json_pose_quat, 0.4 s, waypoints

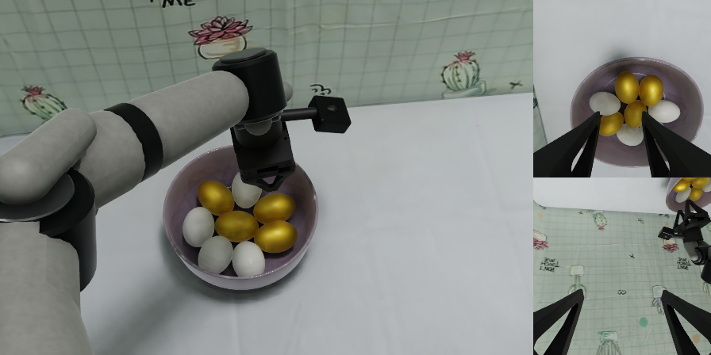R 279 -248 400, 80 3 -60, -1 100 3, 89. L 492 -13 115, -1 -12 -99, -100 0 1, 47. Camera 23 81 848, 53 -10 -84, -19 -98 0
{"right": {"position": [0.279, -0.248, 0.400], "rotation": [0.447, 0.000, 0.894, 0.016], "gripper": 0.089}, "left": {"position": [0.492, -0.013, 0.115], "rotation": [0.045, 0.704, -0.707, 0.039], "gripper": 0.047}}

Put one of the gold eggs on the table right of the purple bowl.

{"left": {"position": [0.483, -0.023, 0.068], "rotation": [0.040, 0.789, -0.612, 0.042], "gripper": 0.048}}
